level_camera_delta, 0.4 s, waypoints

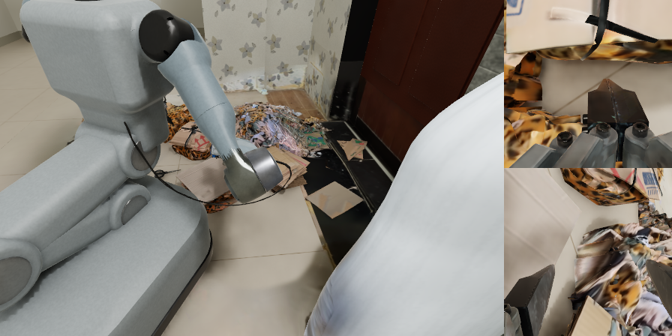R -113 690 1012, -24 55 80, 18 -79 59, 67. L -444 741 1368, 58 81 6, -39 34 -86, 0. Camera 869, 0 61 79, 100 0 0

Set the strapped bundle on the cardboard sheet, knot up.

R481493567483500510508 L500500500
